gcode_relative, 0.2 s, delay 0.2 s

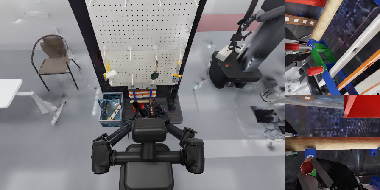R 602 -85 127, 95 30 -1, 1 0 100, 24. L 533 -35 163, 79 -42 -45, 3 -71 71, 13. Camera -156 18 1342, 57 1 -82, 0 -100 -1

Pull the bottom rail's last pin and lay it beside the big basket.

T1 G91 G1 X0.0 Y0.0 Z0.0 A0.0 B0.0 C0.0 S0.0
T2 G91 G1 X-5.3 Y0.4 Z0.0 A0.0 B0.0 C0.0 S0.0
